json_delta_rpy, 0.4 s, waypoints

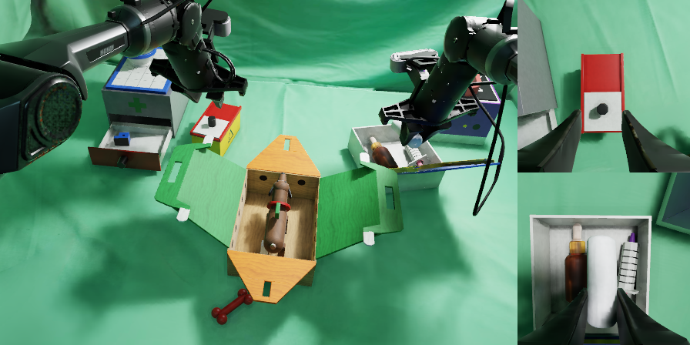R 510 -208 88, 25 7 -96, 29 -96 0, 23. L 519 151 126, 46 -11 -88, -23 -97 0, 36. Camera -130 16 575, 72 5 -69, 10 -99 4

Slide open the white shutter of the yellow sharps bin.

{"right": {"position": {"x": -3.9, "y": -7.9, "z": -33.0}, "rotation": {"roll": 1.5, "pitch": -4.5, "yaw": -0.5}, "grip": 0.00}, "left": {"position": {"x": 5.7, "y": -1.8, "z": -30.2}, "rotation": {"roll": 0.0, "pitch": 0.1, "yaw": -0.1}, "grip": 0.35}}
